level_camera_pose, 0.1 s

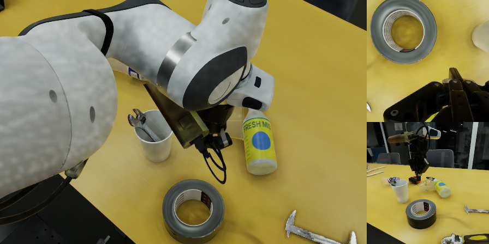R 33 655 392, -14 99 -5, -50 -3 86, 0. Camera 796, 0 83 56, 100 0 0
R508664348486599495450497586000

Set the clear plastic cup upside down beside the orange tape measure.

R511665352485598486430500572040
